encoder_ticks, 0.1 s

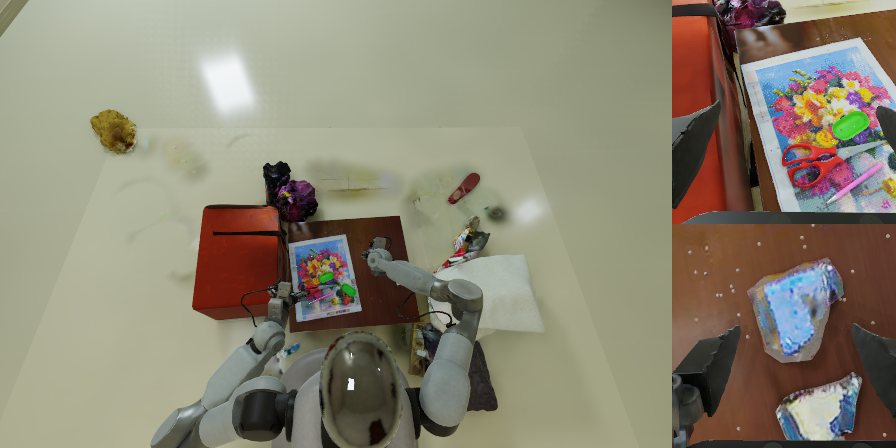R joints 4 60 -68 72 122 -15 50, 600 -159 23, 42 -5 -91, -13 -99 0, 69. L joints 82 -40 -19 -137 -59 32 -39, 413 209 244, 80 -12 -59, -16 -99 0, 92. Camera 67 44 1445, 44 -1 -90, -1 -100 1
2093,2736,1280,2872,3439,1881,2616,69,2987,1597,1837,485,1377,2412,1606,92

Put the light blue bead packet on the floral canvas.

2086,2742,1275,2859,3432,1881,2606,70,2987,1597,1837,485,1377,2412,1606,92
